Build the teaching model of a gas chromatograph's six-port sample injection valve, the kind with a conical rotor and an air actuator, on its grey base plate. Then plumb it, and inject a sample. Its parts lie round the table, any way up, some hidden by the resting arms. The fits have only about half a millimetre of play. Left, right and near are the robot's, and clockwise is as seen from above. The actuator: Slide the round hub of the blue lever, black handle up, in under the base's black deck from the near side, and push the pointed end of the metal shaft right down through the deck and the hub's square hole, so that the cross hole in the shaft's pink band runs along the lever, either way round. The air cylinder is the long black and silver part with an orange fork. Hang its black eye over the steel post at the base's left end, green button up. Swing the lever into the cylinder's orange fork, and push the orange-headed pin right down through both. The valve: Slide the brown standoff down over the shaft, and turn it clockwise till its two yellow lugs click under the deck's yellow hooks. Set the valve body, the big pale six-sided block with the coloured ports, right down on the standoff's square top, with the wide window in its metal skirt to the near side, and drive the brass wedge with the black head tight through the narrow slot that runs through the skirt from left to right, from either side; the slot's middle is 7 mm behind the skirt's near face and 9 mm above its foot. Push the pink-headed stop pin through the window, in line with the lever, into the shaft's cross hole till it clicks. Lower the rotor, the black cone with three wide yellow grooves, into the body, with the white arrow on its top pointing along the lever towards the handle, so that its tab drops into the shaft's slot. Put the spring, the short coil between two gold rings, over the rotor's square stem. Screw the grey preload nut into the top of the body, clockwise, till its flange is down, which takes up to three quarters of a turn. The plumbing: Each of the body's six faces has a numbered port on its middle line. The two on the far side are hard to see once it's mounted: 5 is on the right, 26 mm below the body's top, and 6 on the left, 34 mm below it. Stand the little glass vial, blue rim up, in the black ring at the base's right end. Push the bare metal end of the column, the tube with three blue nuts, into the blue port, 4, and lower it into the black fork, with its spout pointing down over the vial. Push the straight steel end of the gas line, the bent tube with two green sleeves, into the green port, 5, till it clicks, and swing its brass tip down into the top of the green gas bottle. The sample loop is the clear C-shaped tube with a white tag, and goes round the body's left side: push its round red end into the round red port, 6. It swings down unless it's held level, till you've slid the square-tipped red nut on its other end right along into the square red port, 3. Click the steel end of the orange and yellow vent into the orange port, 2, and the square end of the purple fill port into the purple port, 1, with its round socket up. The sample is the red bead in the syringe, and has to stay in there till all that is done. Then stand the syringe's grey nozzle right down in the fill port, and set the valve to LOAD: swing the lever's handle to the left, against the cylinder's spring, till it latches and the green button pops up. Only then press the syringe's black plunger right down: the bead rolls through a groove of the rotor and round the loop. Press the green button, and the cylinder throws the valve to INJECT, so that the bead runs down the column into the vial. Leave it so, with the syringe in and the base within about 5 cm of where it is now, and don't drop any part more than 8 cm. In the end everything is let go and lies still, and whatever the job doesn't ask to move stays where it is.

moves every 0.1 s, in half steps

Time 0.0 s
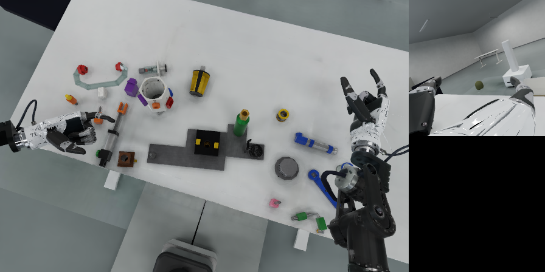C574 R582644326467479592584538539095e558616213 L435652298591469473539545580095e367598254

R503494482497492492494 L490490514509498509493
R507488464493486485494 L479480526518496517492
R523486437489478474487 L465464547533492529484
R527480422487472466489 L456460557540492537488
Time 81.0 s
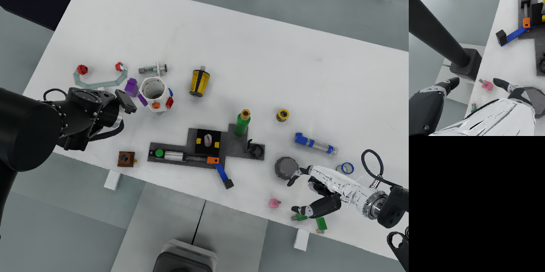C574 R543657262432569476500534594048e583576195 L419685319515593535401511513037e439578278

L508510499
L502504499500498500486
L503506501500498500486
L503504501500500500474
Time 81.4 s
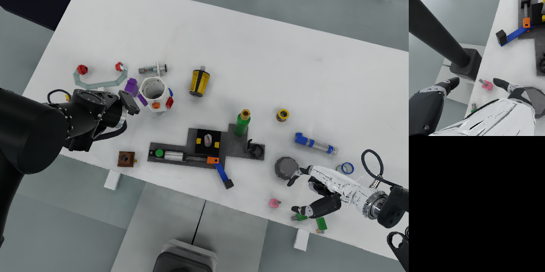C574 R543657262432569476500534594049e583576195 L419686319515593535401512512020e440579278

L500502500500500500481
L500500500500500500487
L500500500500500500487
L500500500500500500487
L500480500
L500460500
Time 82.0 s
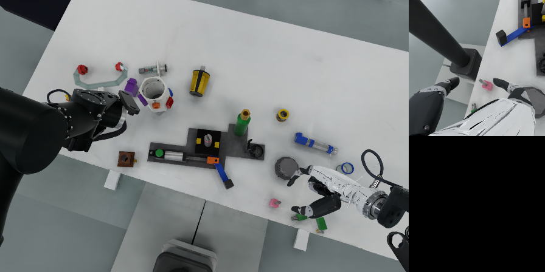C574 R543657262432569476500534594049e583576195 L419684319515593534401511513018e440578278

L499452504
L499456504e515462489
L499474503e516478491
L507492502
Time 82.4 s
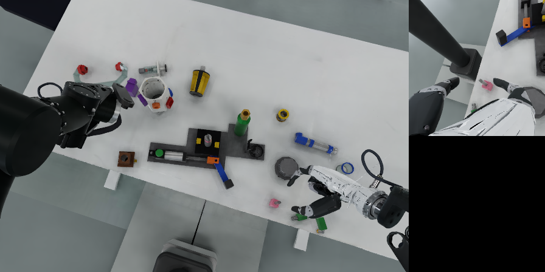C574 R543657262432569476500534594049e583576195 L419677319515593535401511512018e442572276

L504500501
hold
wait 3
L511494484495492491490
L521486468490482482490
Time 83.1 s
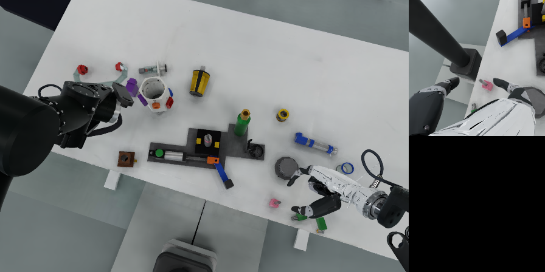C574 R543657262432569476500534594049e583576195 L421677316518593532402516508018e441570276

L535474448487472473490
L546468436484464465490
L559462424479454454490
L567458417475448449490
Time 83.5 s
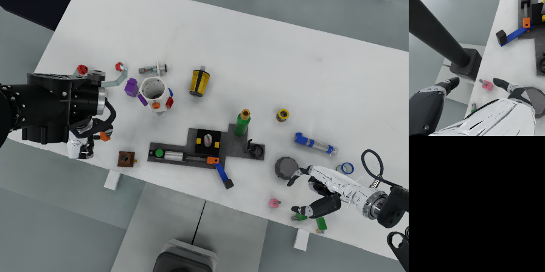C574 R543657262432569476500534594049e583576195 L432672301535590526412541476018e433559276

L576460424473444446490e435454496
L583464432473442444490e430472500
L589470443471442444490
L591476451470442442490
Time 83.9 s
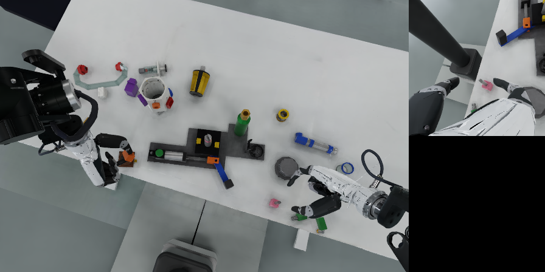C574 R543657262432569476500534594049e583576195 L451665287558576528452560436018e419555277

L590484460470442442490
L590490466469442445490e402564516
L596496477467442446490e408588516
L582506487465438446490
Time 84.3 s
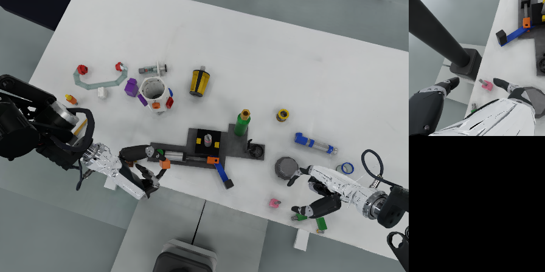C574 R543657262432569476500534594049e583576195 L474661282573554542510553416017e405568279

L587516496467442450490
L591520501467448452490
L586524505473458458490e491632492
L575526505475464464490e491632480
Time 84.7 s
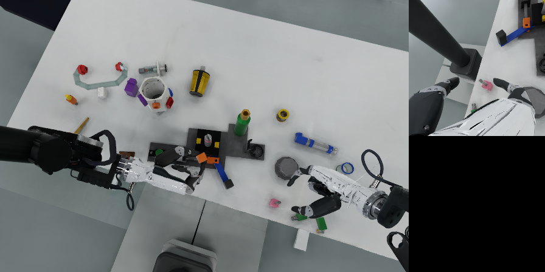C574 R543657262432569476500534594049e583576195 L494661285571538559554525419017e403590280

L549536507477468474490
L546528499482474477490
L533532498491486486490e508574472
L510550492494496496490
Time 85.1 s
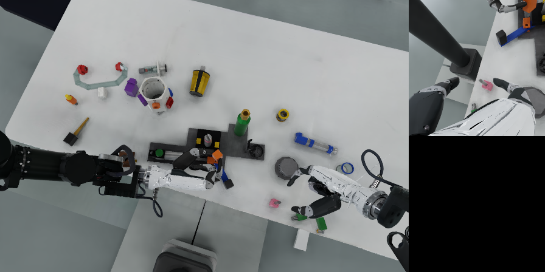C574 R543657262432569476500534594049e583576195 L502665287567534566568509427017e405607276

L498538494
L501512496
hold
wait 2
L500502500
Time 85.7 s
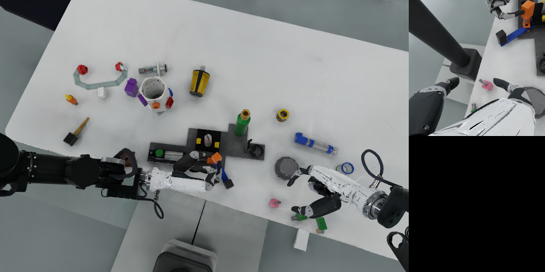C574 R543657262432569476500534594049e583576195 L502670286567535566568508427017e405611274

L500506500
L500506500
L500506500e484522484
L501506502e481526481
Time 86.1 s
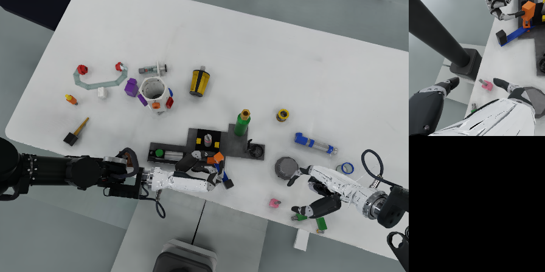C574 R543657262432569476500534594049e583576195 L503670286567534566568508427017e404613272

L489518499
L494514500
L497508503
L500506500e487522481
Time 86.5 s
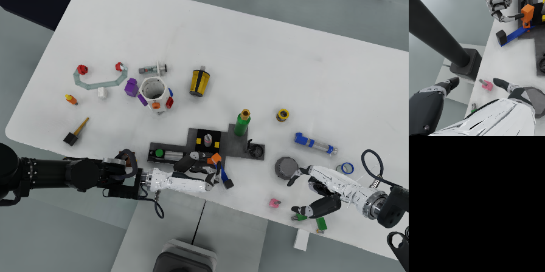C574 R543657262432569476500534594049e583576195 L502672287567534566568508427017e403615270

L500506500e484526476
L491520497
L494518500
L500514500
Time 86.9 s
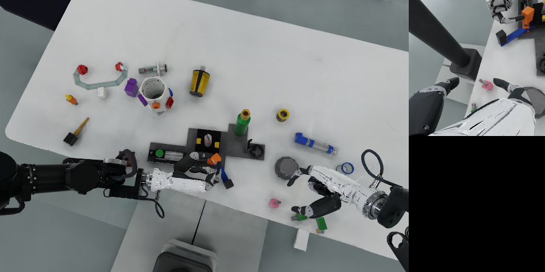C574 R543657262432569476500534594049e583576195 L501674287566534566568508427017e401618268

L501510497e492524477
L501508497e489526474
L497516492
L499512496
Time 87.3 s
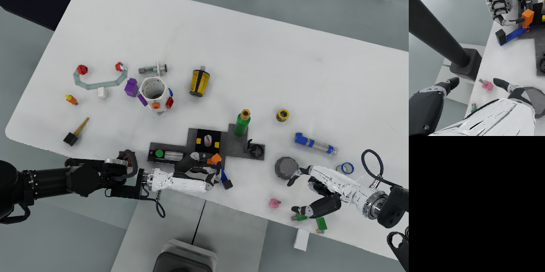C574 R543657262432569476500534594049e583576195 L502676287566534566568508427017e400622264

L499508498
L499506498e497516484
L501508497e496518480
L499512496
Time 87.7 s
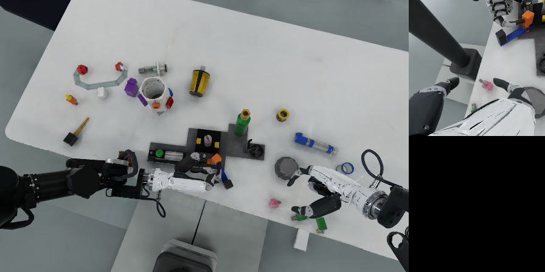C574 R543657262432569476500534594049e583576195 L502677287567534566568508427017e400624262

L499510496
L499506498
L499506498
L501504497e499510490
